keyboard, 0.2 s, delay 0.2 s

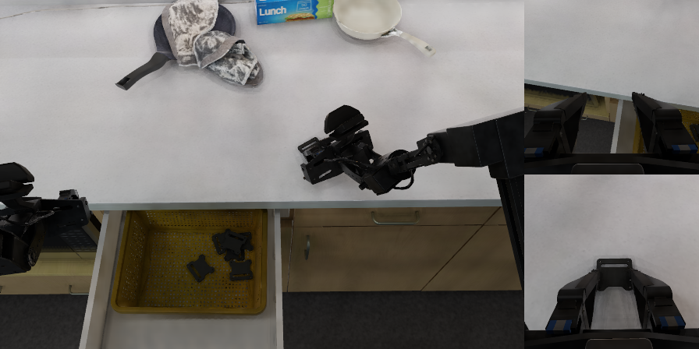R 93 831 544, -42 61 68, 84 -2 54, 39. L -378 732 379, -13 62 78, 98 0 17, 59. Camera 845, -2 87 50, 100 2 0

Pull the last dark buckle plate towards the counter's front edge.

R> a23 s10 i1 e1 j1 x14
